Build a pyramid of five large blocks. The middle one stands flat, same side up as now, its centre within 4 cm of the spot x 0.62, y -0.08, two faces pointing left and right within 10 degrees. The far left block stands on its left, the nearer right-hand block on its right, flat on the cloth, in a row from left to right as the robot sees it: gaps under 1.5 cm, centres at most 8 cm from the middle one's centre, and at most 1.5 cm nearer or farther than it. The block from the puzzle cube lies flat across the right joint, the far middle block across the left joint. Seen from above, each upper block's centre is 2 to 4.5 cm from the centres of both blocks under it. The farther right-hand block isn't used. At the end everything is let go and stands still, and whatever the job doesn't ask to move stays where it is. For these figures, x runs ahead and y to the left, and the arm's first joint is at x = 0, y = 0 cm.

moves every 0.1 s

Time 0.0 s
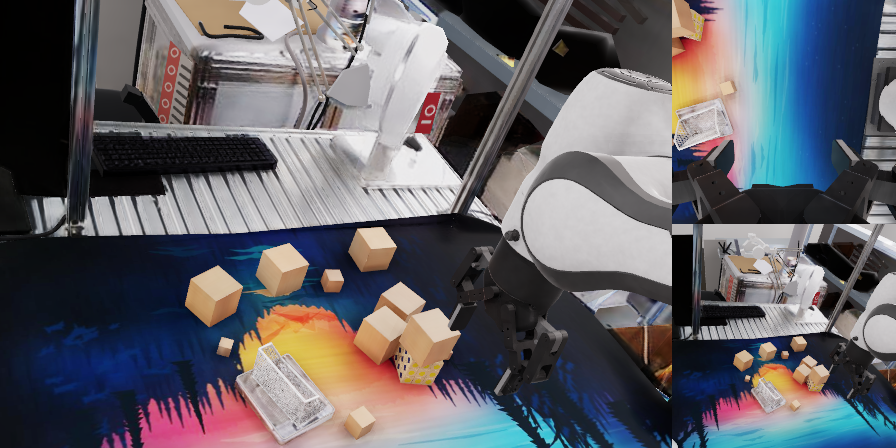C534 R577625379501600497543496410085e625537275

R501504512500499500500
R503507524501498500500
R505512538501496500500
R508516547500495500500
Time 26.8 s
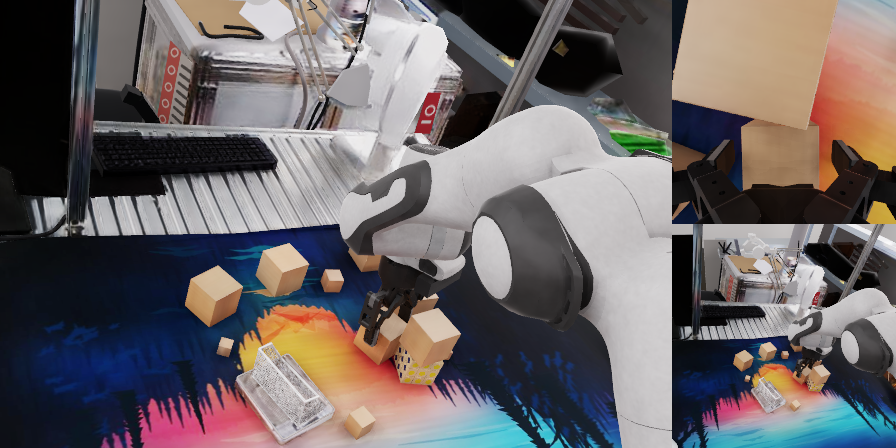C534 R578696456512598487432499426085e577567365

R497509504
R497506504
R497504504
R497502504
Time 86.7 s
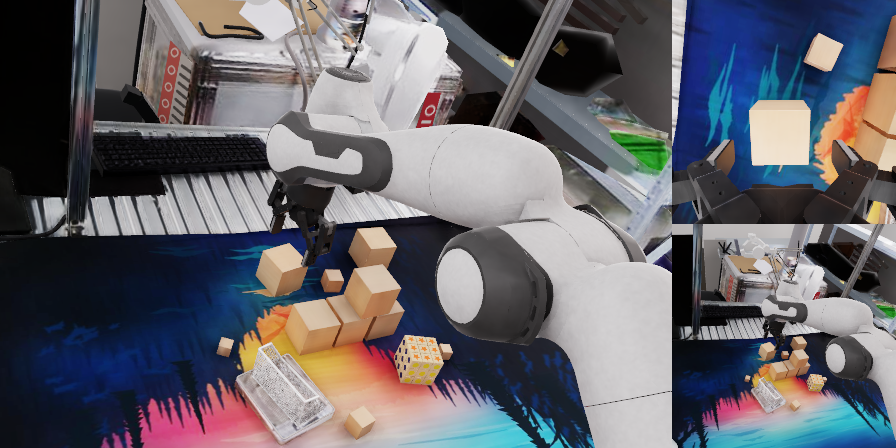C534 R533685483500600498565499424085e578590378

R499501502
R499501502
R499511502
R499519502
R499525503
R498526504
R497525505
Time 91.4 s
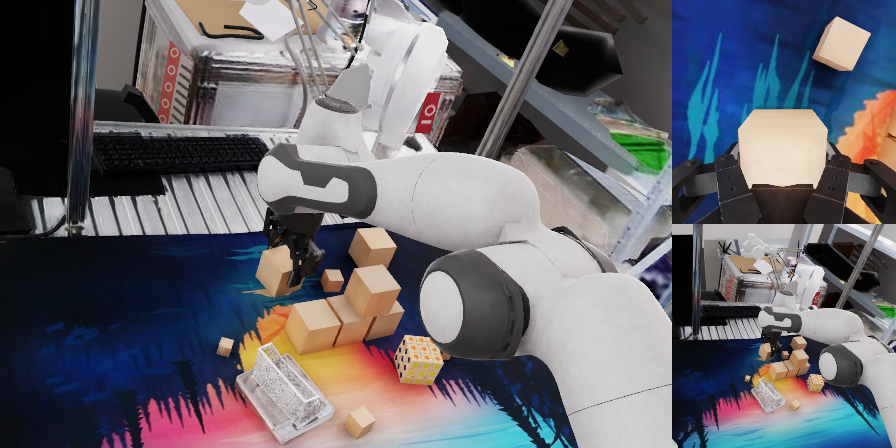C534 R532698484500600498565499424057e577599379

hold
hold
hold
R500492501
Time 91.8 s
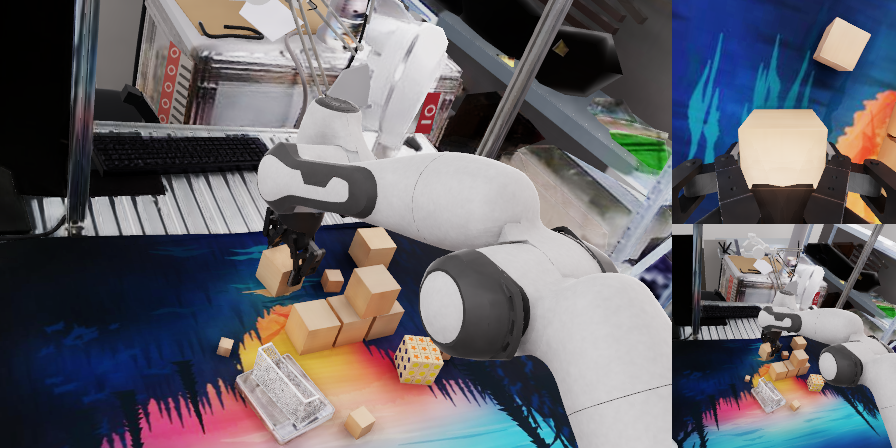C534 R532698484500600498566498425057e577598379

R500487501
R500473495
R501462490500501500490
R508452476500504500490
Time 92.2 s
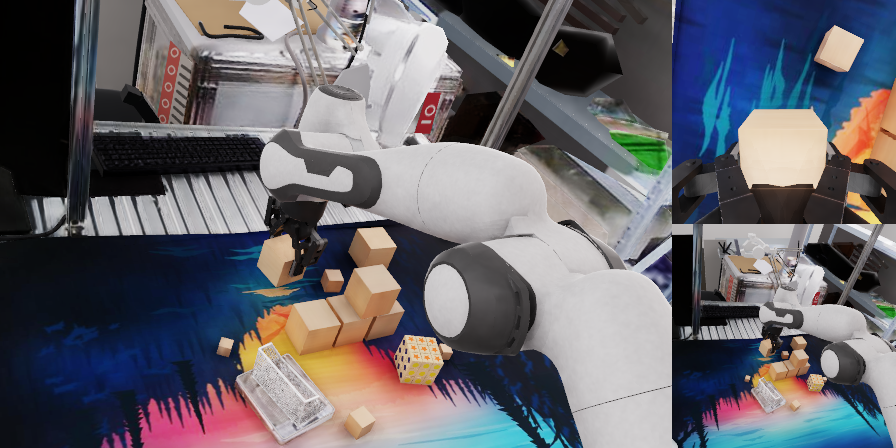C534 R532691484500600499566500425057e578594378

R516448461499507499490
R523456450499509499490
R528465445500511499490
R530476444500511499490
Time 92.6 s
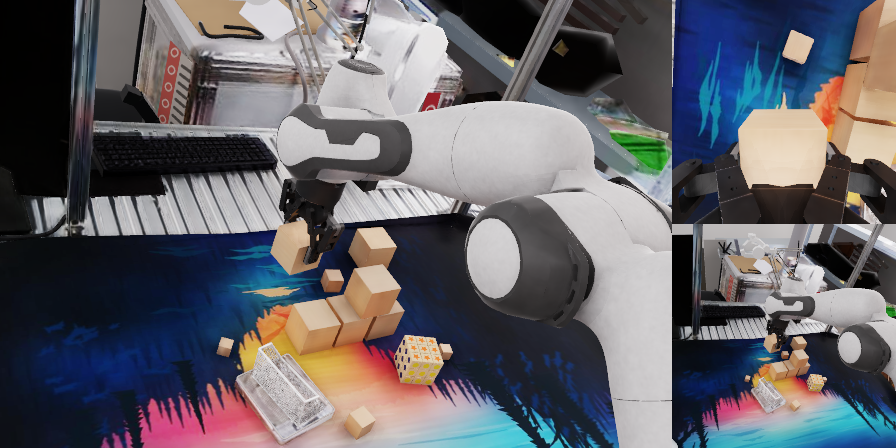C534 R536678476500600498562498422057e580576373

R534488444501511499490
R535496449501510500490
R534500455502509500490
R530501462502509500490
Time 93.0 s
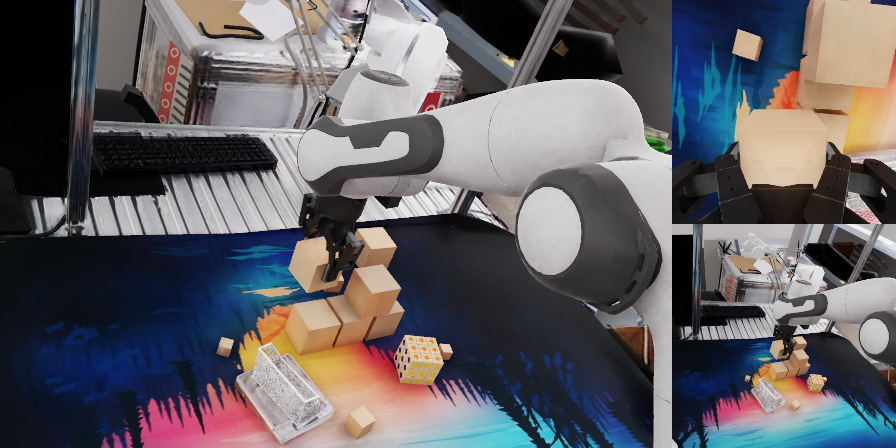C534 R544676464501600497557497418057e584563366

R522500471502508500490
R518502479502506500490
R515505486502505501490
R514507491503505501490
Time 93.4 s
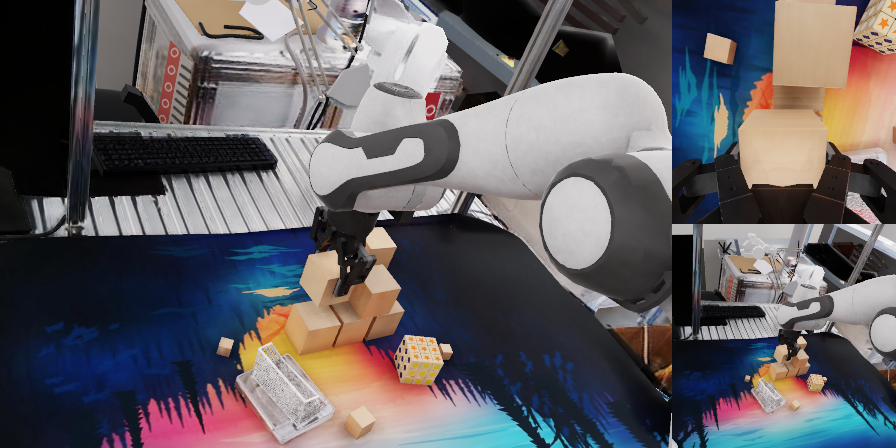C534 R548676459501600496555496417057e586558362

R514508493503505501490
R514508494503505501490
R513507495502504501490
R512506495502504501490
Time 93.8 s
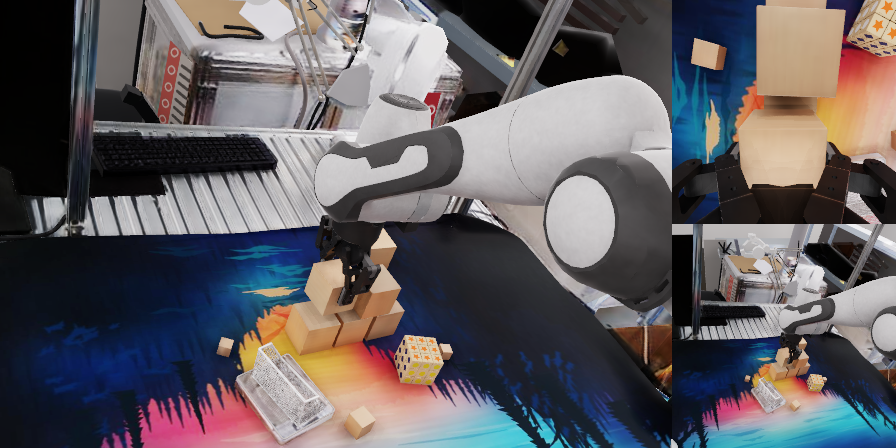C534 R551679457501600497554497416057e586557362

R511505496502504501490
R508503497503503501490
R507501497503503501490
R505500498503503501490
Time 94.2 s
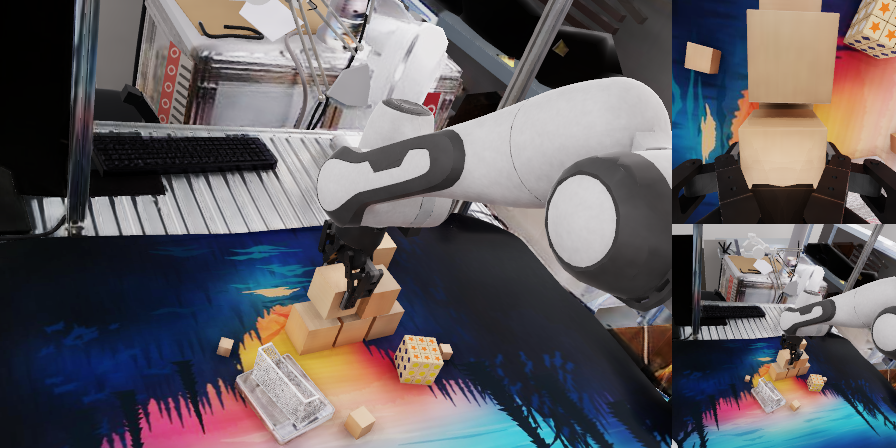C534 R552680457501600497553497415057e587557362

R505499498502503501490
R505499498502503501490
R505500498502503501490
R504500498502502500490
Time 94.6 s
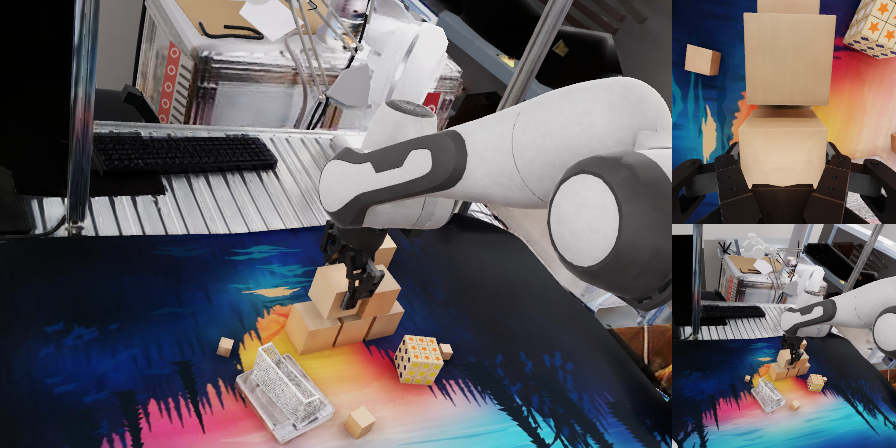C534 R553680457500600498552498415057e587557362

R503500498
R501500498
hold
hold
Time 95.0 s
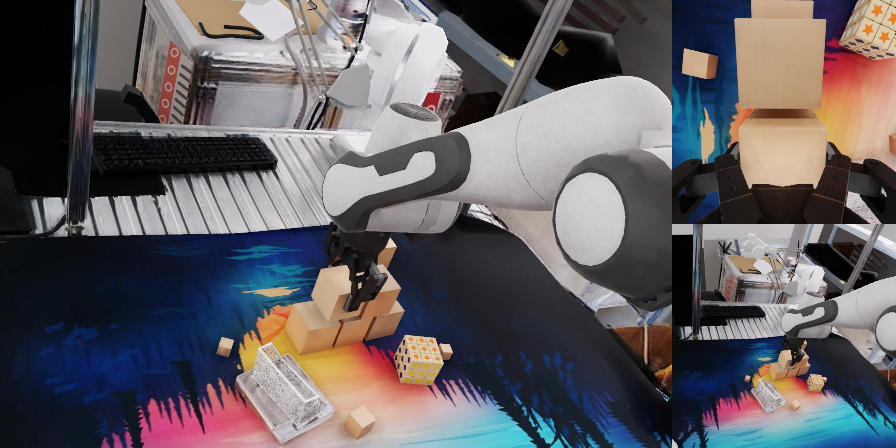C534 R554680456500600498551499414057e587556361

hold
hold
hold
hold
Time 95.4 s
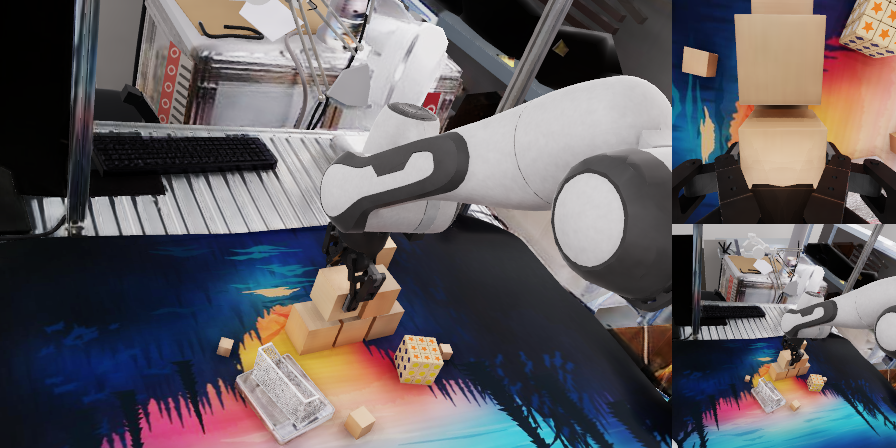C534 R553680456500600499551499414057e587556361

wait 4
R501502502
R503505503
R504507504
R504509504
R503511504
R501512504
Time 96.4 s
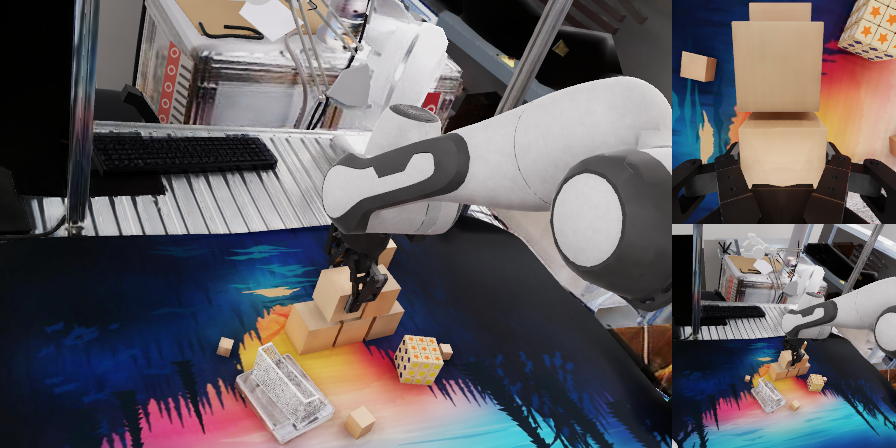C534 R554681457501600499551498414057e587556361

R501512503
R500510503
R500508503
R500506504
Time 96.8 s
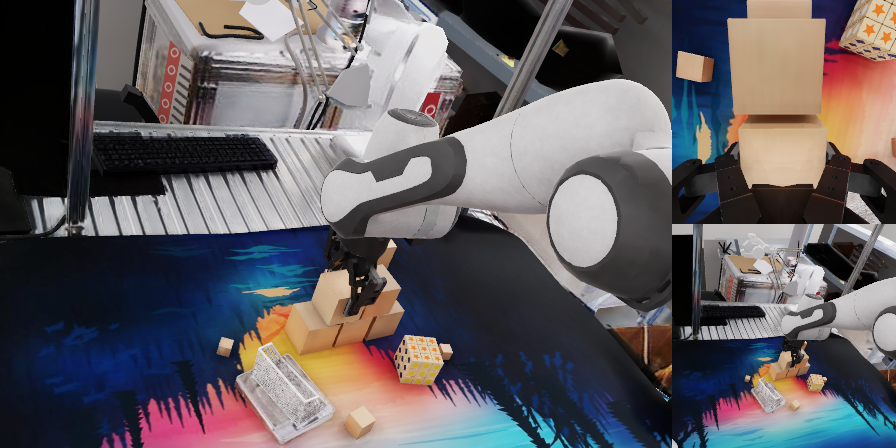C534 R554682456501600499551498414057e587557362

R500505504
R500505503
R500504503
R500502503
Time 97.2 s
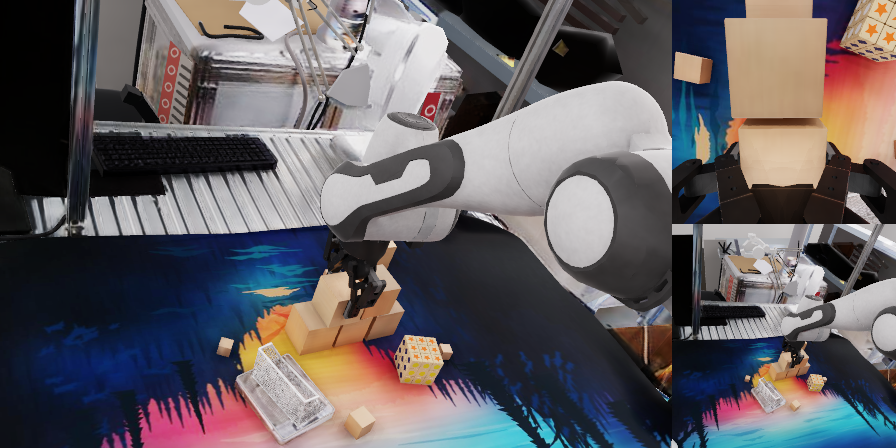C534 R555683457501600499551498414057e587557362

R499500503
R499500502
R499500501
R499500500
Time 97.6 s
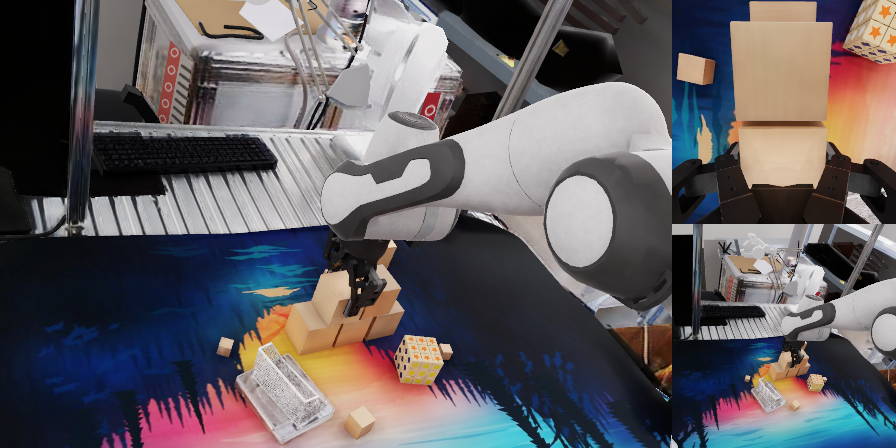C534 R555683457500600499551499414057e587558363

R499500500
hold
R499500499500500500528
R500499499500500500528
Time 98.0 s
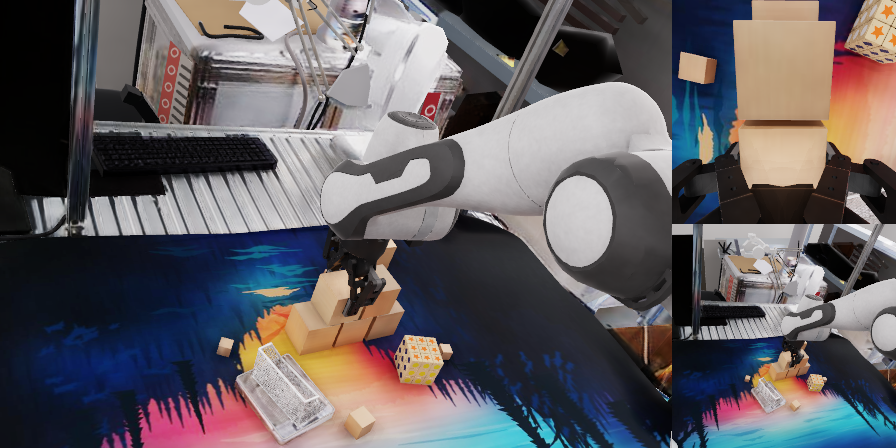C534 R554683458500600499551499414060e587558363

R500492499500500500528
R501484499500501500521
R501475498500501500512
R502467496
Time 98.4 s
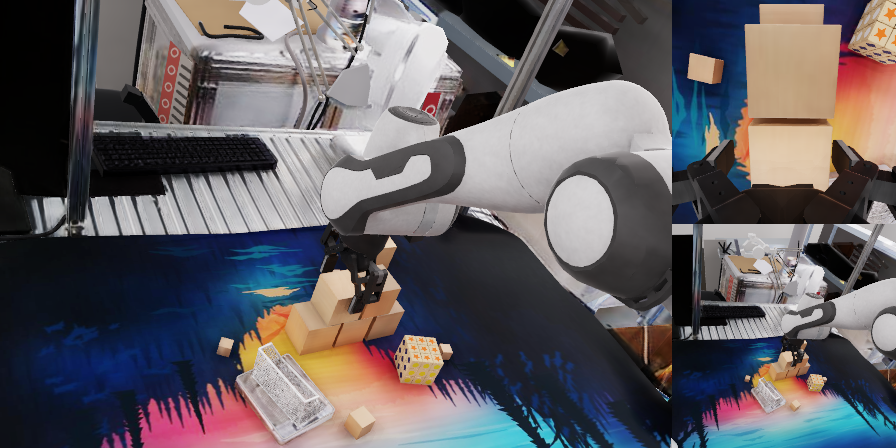C534 R554681459500600500551500414085e587557362

R503451494
R503439492
R504439492
R505444491
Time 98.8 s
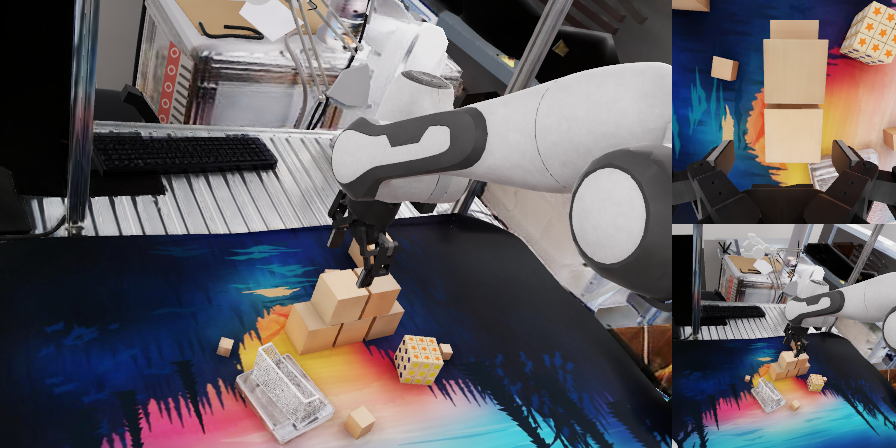C534 R553667460499600500551501414085e589553358

R506463490
R506480490
R506493491
R506499491
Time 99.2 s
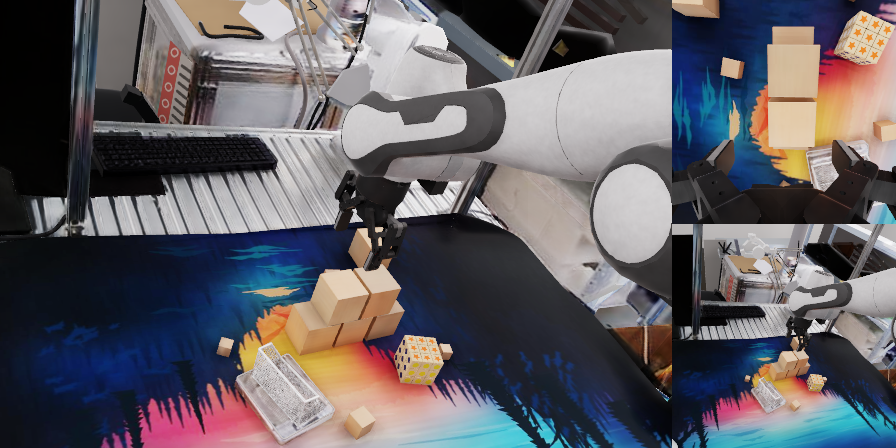C534 R553660459498600500551501414085e590550355

R506499492
R506499492
R505499493
R505499494
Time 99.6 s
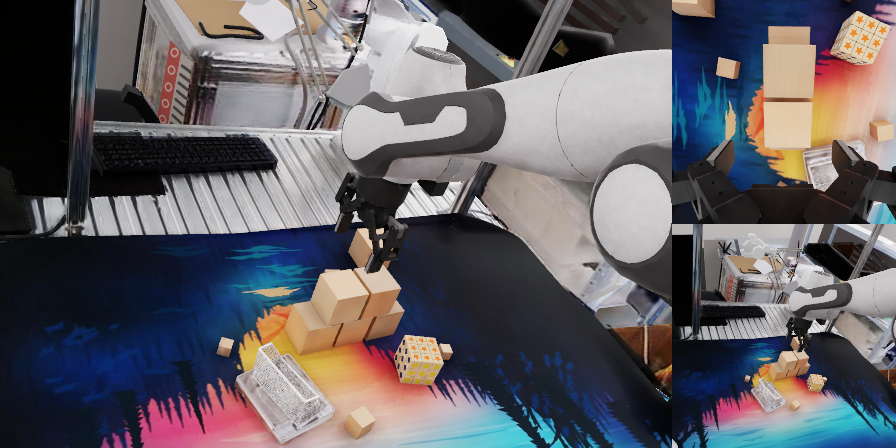C534 R554660459499600499552500414085e590550355

R504498495
R502497496
R501496497
R499497498
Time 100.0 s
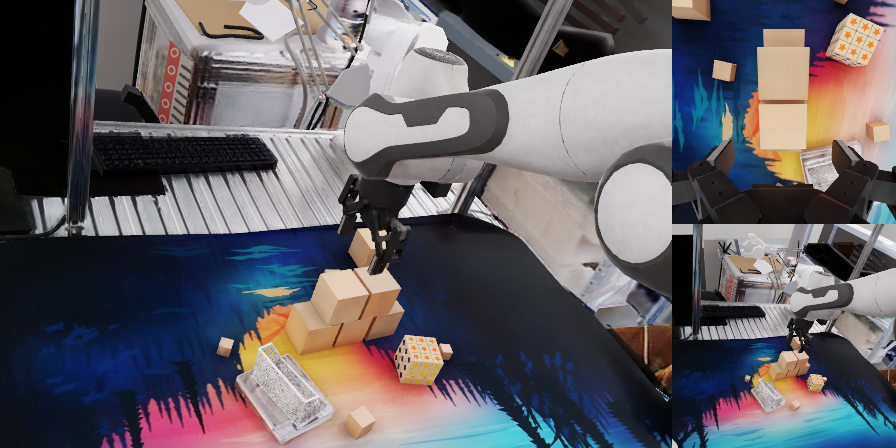C534 R555660458500600499551499414085e591549355

R499499499
hold
hold
hold
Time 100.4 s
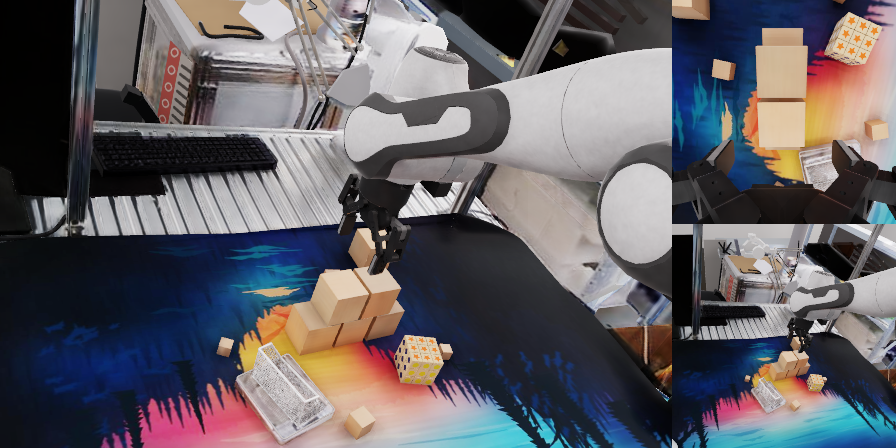C534 R554659457500600499551499414085e591549354

hold
hold
hold
hold
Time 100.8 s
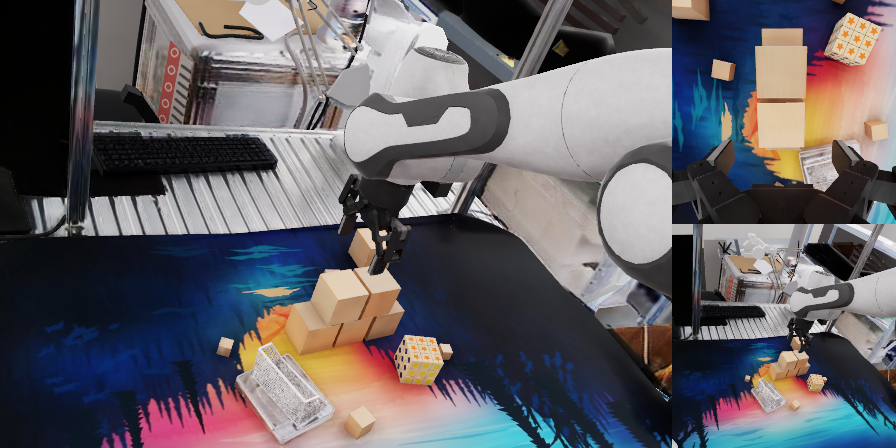C534 R555659457500600499551499414085e591549354

hold
hold
hold
hold
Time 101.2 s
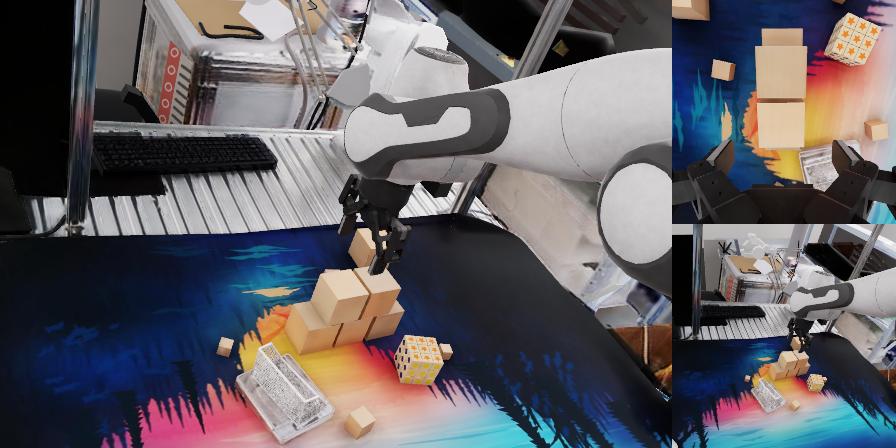C534 R555659457500600499551499414085e591549354

hold
hold
hold
hold
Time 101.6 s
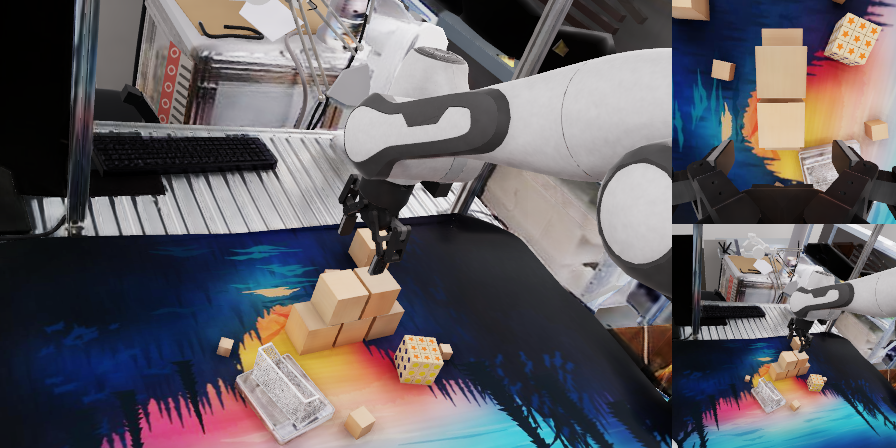C534 R555659457500600499551499414085e591549354

hold
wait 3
R499500502
R499499502
R499499502
done
